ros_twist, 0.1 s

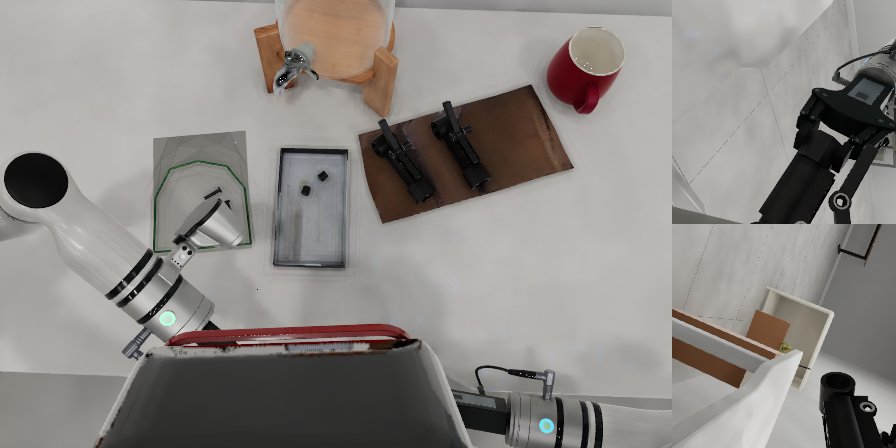R 116 -61 124, 18 97 -14, -35 20 91, 30. L 102 25 164, -56 -68 -48, -26 -40 88, 9. Camera 105 -15 796, 29 0 -96, -1 -100 0

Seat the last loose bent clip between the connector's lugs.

right_twist: {linear: {x: 0.000, y: 0.000, z: 0.000}, angular: {x: 0.00, y: 0.00, z: 0.00}}
right_gripper: {position: 0.000}
left_twist: {linear: {x: -0.029, y: 0.002, z: -0.004}, angular: {x: -0.12, y: 0.22, z: 0.03}}
left_gripper: {position: 0.000}
